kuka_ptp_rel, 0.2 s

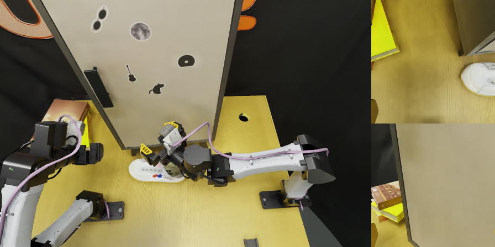R joints 85 98 73 23 41 0, 151 111 337, 72 69 -2, 69 -72 2, 93. L joints -14 42 72 -84 -5 -7, 148 359 287, 59 -6 -80, -9 -100 0, 93. Camera -194 27 927, 55 -2 -84, -6 -100 -2

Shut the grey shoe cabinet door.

END
